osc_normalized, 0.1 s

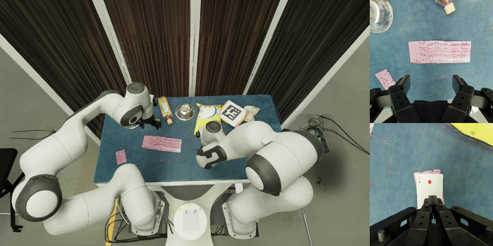R 289 -72 66, 1 1 -100, 38 -92 0, 1. L 354 242 241, -1 -1 -100, -11 -99 1, 68. Camera -133 39 1189, 48 2 -88, 3 -100 0

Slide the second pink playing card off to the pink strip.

[0.001, -0.001, -0.017, -0.004, 0.003, -0.006, 1.00, 0.004, 0.000, 0.000, 0.000, 0.000, 0.000, -0.60]
